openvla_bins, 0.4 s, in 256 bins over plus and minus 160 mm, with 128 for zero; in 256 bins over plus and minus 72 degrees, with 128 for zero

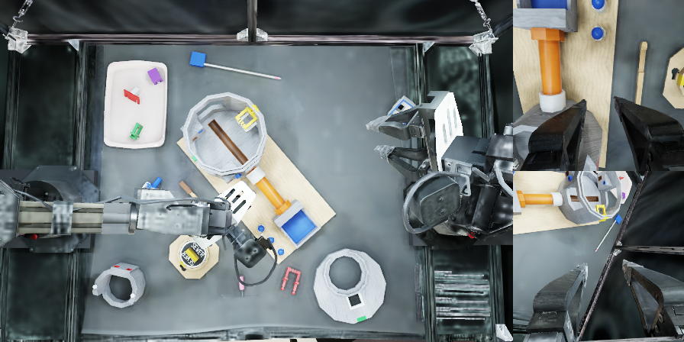R 183 -49 505, -66 -18 73, -42 -72 -55, 40. L -48 84 749, 21 6 98, -69 71 10, 30. Camera 846, 2 -10 -99

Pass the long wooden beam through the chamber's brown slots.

128 128 128 128 128 128 162 103 151 150 126 109 130 123
